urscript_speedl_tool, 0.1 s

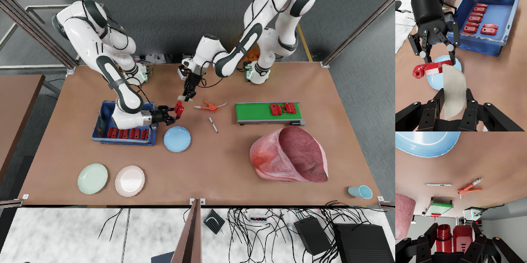R -148 823 423, 76 50 41, -48 0 88, 64. L -88 772 507, -43 83 -36, -34 22 91, 40. Camera 1056, -1 94 34, 100 2 0

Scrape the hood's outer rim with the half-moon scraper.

speedl(in_tool([0.000, 0.000, 0.000, -0.01, -0.01, -0.02]), a=5) # right
rq_move(186) # right
speedl(in_tool([-0.125, 0.005, 0.005, 0.06, -0.07, -0.23]), a=5) # left
rq_move(255) # left
